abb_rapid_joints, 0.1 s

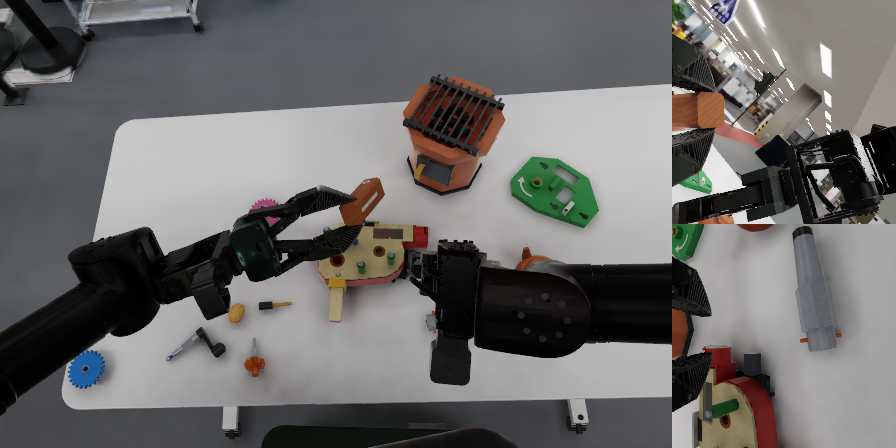R joints -82 -43 110 -120 52 7 71, 445 -95 92, 49 -3 -87, 6 100 0, 34. L joints -52 54 -82 -83 11 -52 2, 453 34 251, 30 -95 11, -64 -29 -71, 32. Camera 155 -3 854, 42 9 -90, 3 -100 -9
T_ROB_R: MoveAbsJ [-82.2,-42.5,109.8,-119.9,52.0,6.9,70.8], vmax, fine, tool0;
T_ROB_R: g_MoveTo 34.4;
T_ROB_L: MoveAbsJ [-51.7,53.9,-82.1,-82.9,10.5,-51.8,2.4], vmax, fine, tool0;
T_ROB_L: g_MoveTo 31.7;

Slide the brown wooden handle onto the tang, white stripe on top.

T_ROB_R: g_MoveTo 34.9;
T_ROB_L: MoveAbsJ [-51.5,53.5,-82.0,-82.8,10.5,-52.1,2.7], vmax, fine, tool0;
T_ROB_L: g_MoveTo 0.0;
